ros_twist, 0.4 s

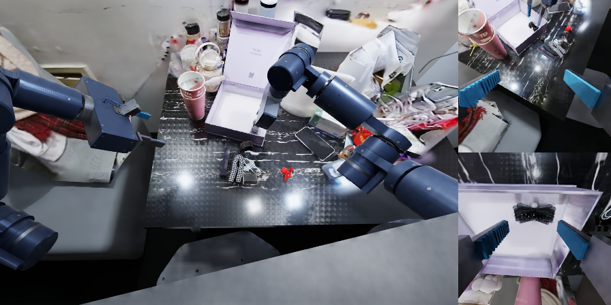R 602 -229 64, 16 18 -97, -88 47 -6, 67. L 500 99 248, 17 -55 -82, -95 -30 0, 91. Base. Head -12 62. Camera 152 -16 705, 47 -12 -88, -21 -98 2

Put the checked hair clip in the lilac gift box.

right_twist: {linear: {x: -0.001, y: 0.001, z: 0.044}, angular: {x: 0.00, y: -0.01, z: -0.01}}
right_gripper: {position: 0.053}
left_twist: {linear: {x: 0.000, y: 0.000, z: 0.000}, angular: {x: 0.00, y: 0.00, z: 0.00}}
left_gripper: {position: 0.091}
cmd_vel: {linear: {x: 0.000, y: 0.000}, angular: {z: 0.000}}
head: {pan: 0.00, tilt: 0.00}
